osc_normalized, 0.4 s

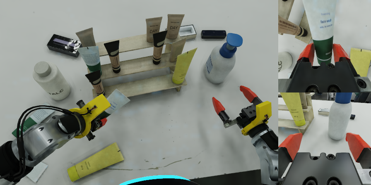R 293 -261 89, 95 27 -18, 27 -96 -1, 87. L 281 101 88, 44 -38 -81, -84 -50 -22, 35. Camera 83 20 639, 41 -5 -91, -12 -99 0

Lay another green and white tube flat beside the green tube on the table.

[0.000, 0.000, 0.000, 0.000, 0.000, 0.000, -1.00, -0.078, 0.510, -0.083, 0.304, 0.477, 0.187, 0.46]
